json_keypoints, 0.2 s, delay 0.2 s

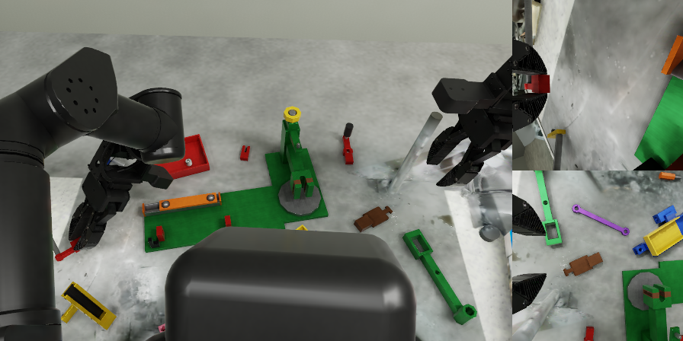R 441 -311 211, -4 25 -97, 99 16 0, 44. L 342 397 67, -48 52 -71, -77 -63 6, 22. Camera -20 18 833, 59 2 -81, 4 -100 0
{"right": {"points": [445.5, -340.8, 327.5, 409.1, -316.0, 211.3, 472.5, -306.0, 211.3]}, "left": {"points": [399.2, 334.9, 152.8, 325.8, 383.7, 68.6, 358.2, 410.3, 66.3]}}

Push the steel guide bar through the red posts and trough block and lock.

{"right": {"points": [445.4, -340.6, 327.6, 408.6, -315.9, 211.4, 472.8, -305.8, 211.4]}, "left": {"points": [395.7, 351.2, 206.9, 327.5, 397.5, 118.4, 353.0, 411.0, 110.8]}}
